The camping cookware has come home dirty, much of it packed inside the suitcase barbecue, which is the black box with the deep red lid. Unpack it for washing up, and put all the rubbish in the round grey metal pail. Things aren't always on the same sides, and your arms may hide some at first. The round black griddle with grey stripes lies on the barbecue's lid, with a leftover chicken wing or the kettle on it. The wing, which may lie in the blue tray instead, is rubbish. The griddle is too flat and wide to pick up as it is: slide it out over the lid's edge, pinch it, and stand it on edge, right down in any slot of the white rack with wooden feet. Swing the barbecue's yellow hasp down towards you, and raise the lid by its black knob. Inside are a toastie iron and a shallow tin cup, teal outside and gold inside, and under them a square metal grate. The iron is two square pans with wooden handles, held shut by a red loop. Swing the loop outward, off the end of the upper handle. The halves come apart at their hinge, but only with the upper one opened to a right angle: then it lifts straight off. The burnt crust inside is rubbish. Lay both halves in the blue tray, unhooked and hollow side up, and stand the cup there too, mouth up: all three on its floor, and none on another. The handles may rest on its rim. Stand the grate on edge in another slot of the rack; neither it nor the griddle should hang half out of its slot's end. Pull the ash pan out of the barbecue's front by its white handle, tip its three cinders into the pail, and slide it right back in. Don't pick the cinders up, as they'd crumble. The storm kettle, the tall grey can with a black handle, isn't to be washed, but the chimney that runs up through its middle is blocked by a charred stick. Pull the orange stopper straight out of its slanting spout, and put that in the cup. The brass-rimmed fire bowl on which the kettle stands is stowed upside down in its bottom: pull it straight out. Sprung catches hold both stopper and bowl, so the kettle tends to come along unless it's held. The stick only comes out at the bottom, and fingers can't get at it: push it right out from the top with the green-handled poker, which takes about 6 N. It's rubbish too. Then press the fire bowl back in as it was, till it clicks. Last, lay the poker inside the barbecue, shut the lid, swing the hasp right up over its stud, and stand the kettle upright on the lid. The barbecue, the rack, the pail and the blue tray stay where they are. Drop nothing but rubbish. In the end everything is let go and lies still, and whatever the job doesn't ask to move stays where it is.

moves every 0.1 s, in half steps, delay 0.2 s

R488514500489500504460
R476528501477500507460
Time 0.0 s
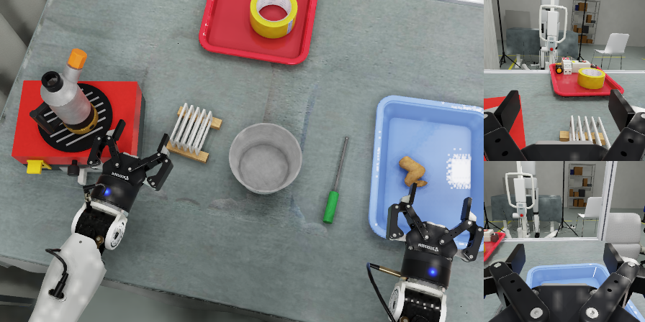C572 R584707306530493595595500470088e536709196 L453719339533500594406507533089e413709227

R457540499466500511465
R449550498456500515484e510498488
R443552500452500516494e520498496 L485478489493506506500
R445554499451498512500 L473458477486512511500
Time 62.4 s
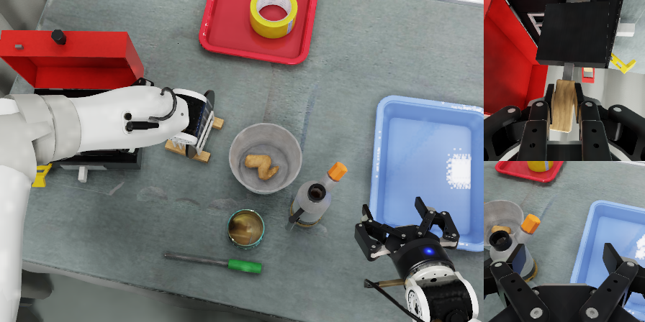C572 R561708299491556583599501510087e592677196 L435716341429565528521481596023e428642299

L500468500
L498462502e511450502
L498462502e516444501
L500454508
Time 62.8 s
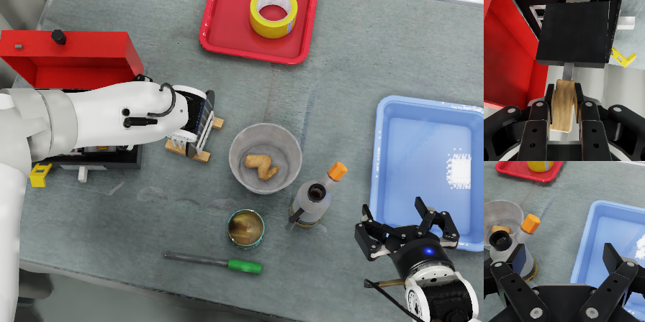C572 R561708299491556583599501510087e592677196 L435712340430565528520481596023e428638299

L501472504
L498490502
hold
hold
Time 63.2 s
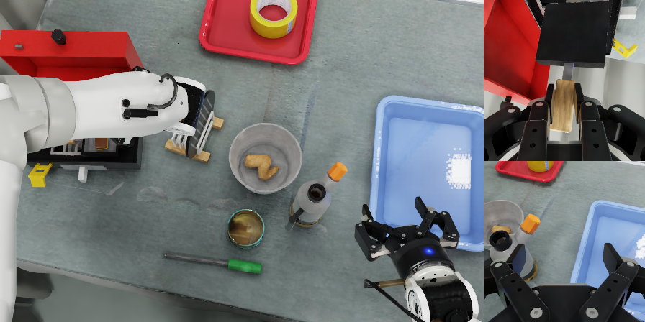C572 R561708299491556583599501510087e592677196 L435706341430565529521480596023e429630299

L505492497498508492490
L515486493499516484490
L525474491501526473490
L531468490501532467490e452426487
R489500498498496511500 L532464487501534465490e445428483
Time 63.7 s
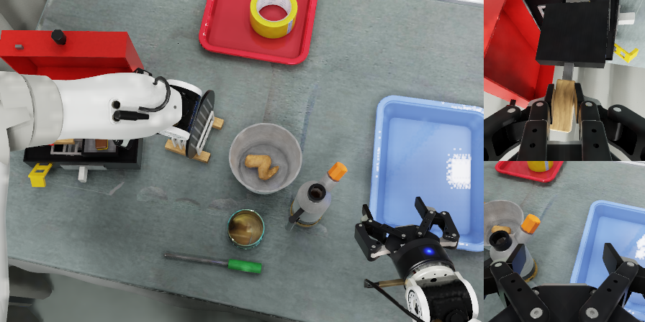C572 R561708299491556583599501510087e592677196 L438705340438571534528480594023e426626299

R479498496494494522500 L531458490503536467490
R469496496489492535500 L532464487501536465490
R461496498486490542500 L532464485501536465490
R461494498487490544500 L534468485501534465490
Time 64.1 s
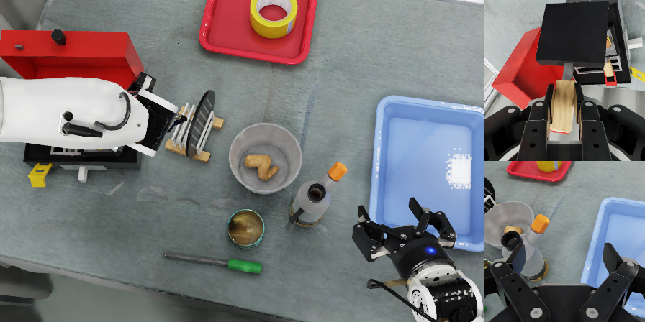C572 R557709299481557580598513514087e592677196 L445699337468583547545470584023e414615295

R459492498487490546500 L536470484501534463490
R459492498487488546500 L537476482501536463490
R459492500487488546500 L537482480501534465490
R459492500487490546500 L539488480499534465490
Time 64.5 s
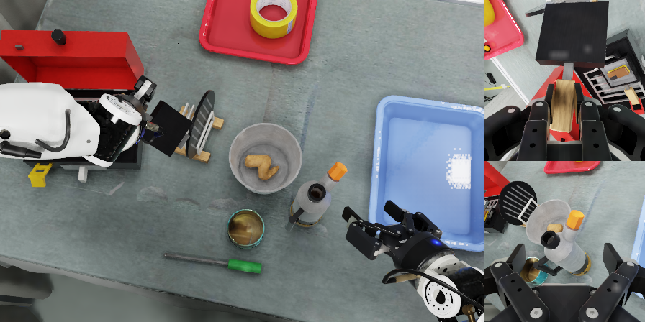C572 R548708297456555571587546518087e590680197 L454693334504586551557456570023e399613290

R457490499487490546500 L540494477499536465490
R457492499485488546500 L540496477499534465490
R459492500485488546500 L540498477497534464490
R457492499487488546500 L540498477499534465490
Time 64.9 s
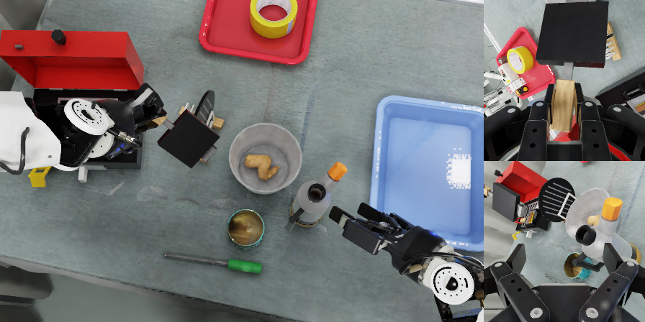C572 R538707296433543561564574518087e586684200 L463691330538580545561441553023e389616286

R456492497487488546500 L539498480499534465490
R456492497485488546500 L540500477499536465490
R455492499485488546500e455536521 L539504480499534465490e490548502
R455492499485488548500e451538522 L538510478497534466490e500554508
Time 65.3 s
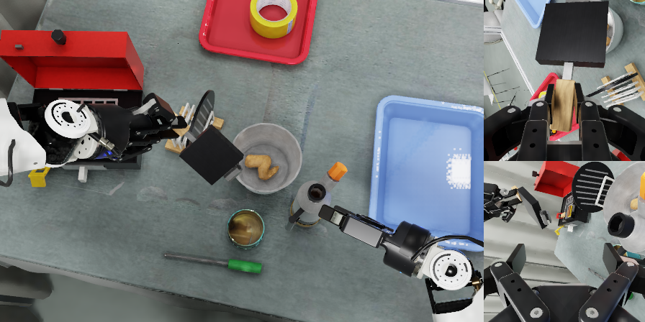C572 R528706295415521549530595512087e579691205 L474689324571564528555424535023e383624285

R455490499487490548500 L538514478497534466490
R457492499487488546500 L540518477499536465490
R454492497485488548500 L542520477499536465490
R457492499485488546500 L540522477497536468490
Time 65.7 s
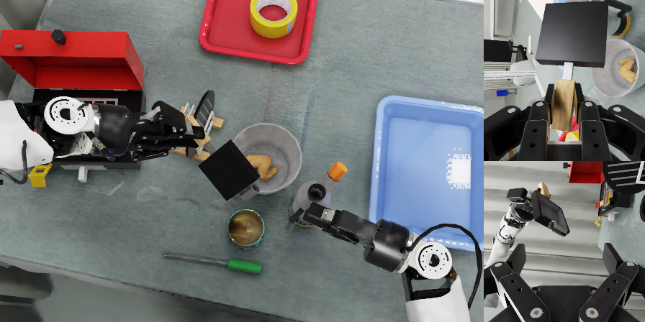C572 R519705294409498542500600504087e571697208 L481690320588546509543413523023e384632286

R456492497485488546500 L540520475497536468490
R463492499489490537500 L535518481498528472490
R469496498492492528500 L529516484498522478490
R486496501495496515500 L517508492498510488490
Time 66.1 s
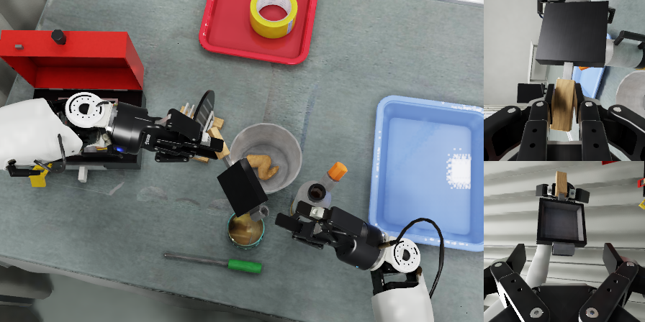C572 R510703293411473536468594492087e562702212 L489693315596524485526405514023e392643290

R494498501 L508504498
hold
hold
hold
